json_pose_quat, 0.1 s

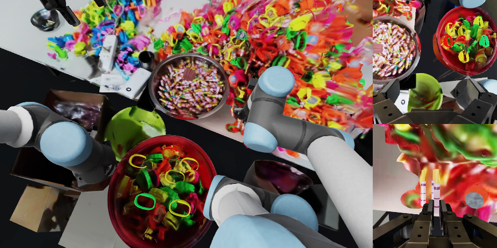R 300 -175 86, 14 0 -99, 1 -100 0, 8. L 248 270 450, -17 -45 -88, -99 5 16, 85. Camera -90 -71 766, 41 14 -90, 32 -95 0
{"right": {"position": [0.300, -0.175, 0.086], "rotation": [0.001, -0.998, -0.004, -0.068], "gripper": 0.008}, "left": {"position": [0.248, 0.270, 0.450], "rotation": [0.225, 0.679, -0.691, 0.107], "gripper": 0.085}}

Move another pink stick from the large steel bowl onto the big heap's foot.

{"right": {"position": [0.293, -0.190, 0.077], "rotation": [-0.002, -0.997, 0.004, -0.074], "gripper": 0.000}, "left": {"rotation": [0.225, 0.679, -0.690, 0.108]}}
